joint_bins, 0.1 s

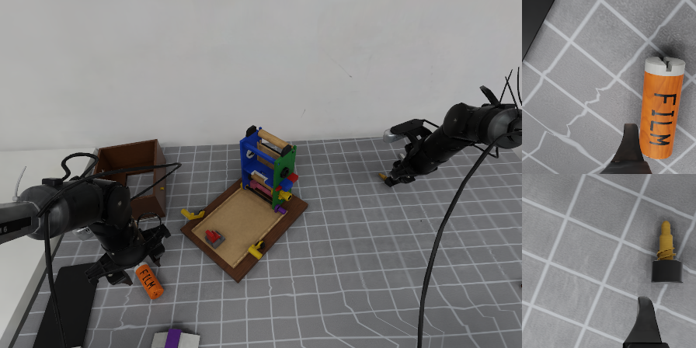R joints -2 122 -83 13 40 -35, 466 -286 58, 27 13 -95, 42 -91 0, 42. L joints -8 95 -43 4 47 -53, 242 283 63, -3 3 -100, 64 -76 -4, 48. Camera 11 38 597, 66 2 -75, 0 -100 -3

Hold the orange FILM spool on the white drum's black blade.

128 128 128 128 128 128 106 128 128 128 128 128 128 124
